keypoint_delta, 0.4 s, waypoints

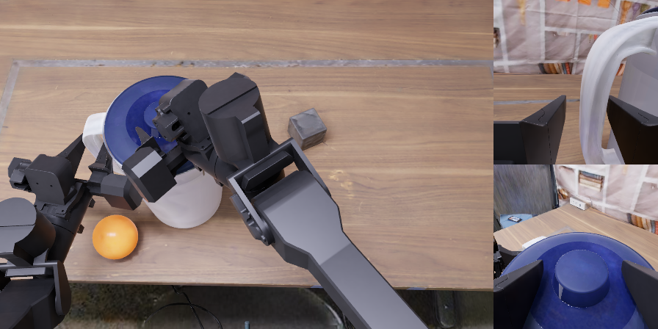R -106 508 311, -66 39 64, 70 1 71, 69. L -226 605 324, 22 7 97, 97 -10 -21, 35. Camera 794, 0 90 43, 100 0 0

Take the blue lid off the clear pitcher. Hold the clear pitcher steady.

R500503501496499496502499503 L500500500505500499496501501
